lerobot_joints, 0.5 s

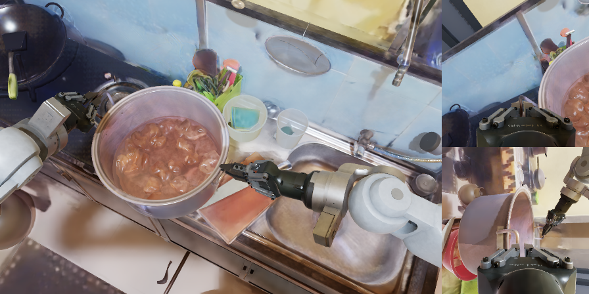R joints -15 39 -40 128 -21 2 -27, 363 100 328, 26 90 -36, 18 32 93, 9. L joints 13 14 39 -121 -61 24 1, 511 401 320, 81 -11 -57, -43 -77 -46, 8. Camera 81 74 1007, 44 5 -90, 12 -99 0
{"right_j1.pos": -14.9, "right_j2.pos": 38.8, "right_j3.pos": -40.0, "right_j4.pos": 128.1, "right_j5.pos": -21.3, "right_j6.pos": 1.7, "right_j7.pos": -26.7, "right_grip.pos": 9, "left_j1.pos": 12.6, "left_j2.pos": 13.9, "left_j3.pos": 38.7, "left_j4.pos": -120.9, "left_j5.pos": -61.3, "left_j6.pos": 24.4, "left_j7.pos": 0.6, "left_grip.pos": 8}

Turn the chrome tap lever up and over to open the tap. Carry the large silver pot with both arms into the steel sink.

{"right_j1.pos": -17.4, "right_j2.pos": 24.4, "right_j3.pos": -37.3, "right_j4.pos": 130.9, "right_j5.pos": -19.0, "right_j6.pos": 11.4, "right_j7.pos": -19.9, "right_grip.pos": 0, "left_j1.pos": 17.4, "left_j2.pos": 9.1, "left_j3.pos": 32.2, "left_j4.pos": -128.7, "left_j5.pos": -66.0, "left_j6.pos": 30.4, "left_j7.pos": -11.0, "left_grip.pos": 0}
